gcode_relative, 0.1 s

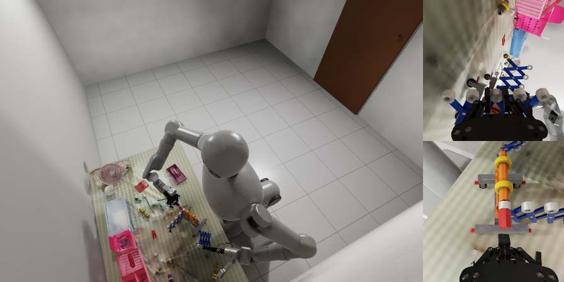R 268 -186 141, -35 67 -65, 88 47 1, 0. L 207 128 96, 68 -61 -40, 46 -6 89, 18. Camera 327 463 1615, -26 -56 -79, -90 43 0

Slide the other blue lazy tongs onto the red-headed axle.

T2 G91 G1 X2.5 Y-1.8 Z3.1 A0.7 B-3.7 C-1.1 S0.0
